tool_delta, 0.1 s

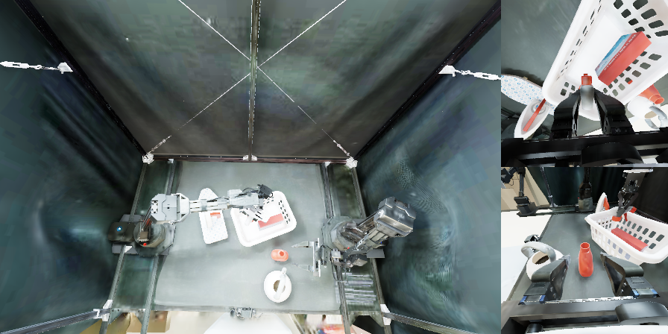R 211 1028 78, -96 25 10, 11 1 99, 60. L 26 1017 243, -1 100 -1, 83 0 -55, 22. Camera 1146, 2 90 44, 100 -2 0

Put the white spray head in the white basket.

R500500500500500500501 L502492534499501503478
